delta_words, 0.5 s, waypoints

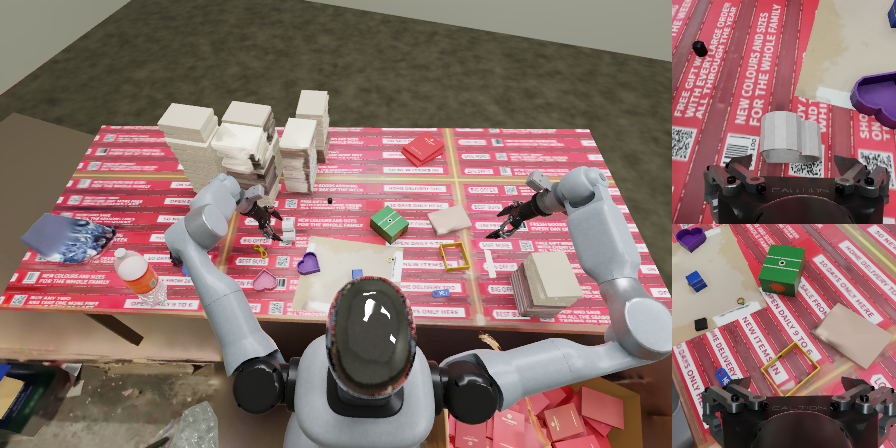R 466 964 642, -40 89 21, 55 6 83, 101. L -221 1147 756, 50 87 4, 7 1 -100, 91. Camera 1192, -1 83 56, 100 2 0

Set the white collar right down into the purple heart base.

R right 0 tipaway 0 L right 11 down 17 away 1 tipaway 0 close 1
